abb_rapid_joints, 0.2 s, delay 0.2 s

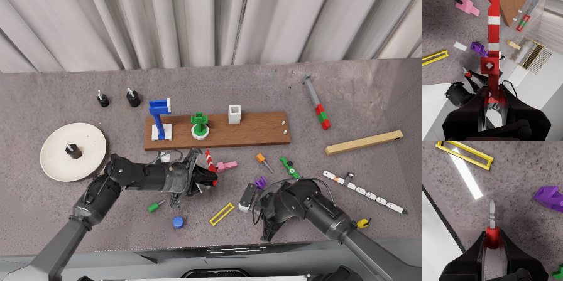R joints 37 73 -50 6 64 -30, 179 -144 46, 5 14 -99, 89 -45 -2, 15. L joints -23 78 -61 -62 55 -34, 237 3 178, 11 -85 -52, 54 -38 75, 13. Camera 2 9 852, 45 -1 -89, -3 -100 0
T_ROB_R: MoveAbsJ [37.1,73.0,-50.3,5.8,63.6,-30.2], vmax, fine, tool0;
T_ROB_R: g_MoveTo 15.2;
T_ROB_L: MoveAbsJ [-23.3,77.9,-60.9,-62.3,55.2,-33.6], vmax, fine, tool0;
T_ROB_L: g_MoveTo 13.5;

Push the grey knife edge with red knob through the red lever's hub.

T_ROB_R: MoveAbsJ [36.3,73.1,-50.9,6.3,63.8,-30.3], vmax, fine, tool0;
T_ROB_R: g_MoveTo 0.0;
T_ROB_L: g_MoveTo 0.0;
